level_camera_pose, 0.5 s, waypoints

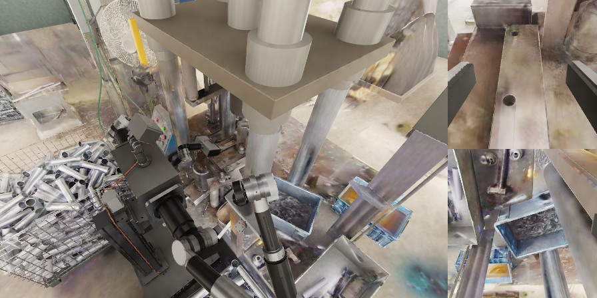R 97 691 311, 22 96 18, -62 -1 79, 82. L -13 979 961, 71 46 53, 60 0 -80, 52. Camera 1238, 0 73 69, 100 0 0
R524673328522596518438499579082 L497745490571546553560500420052

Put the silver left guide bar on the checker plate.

R524673328522596519438499579082 L498755491571550550558500418053
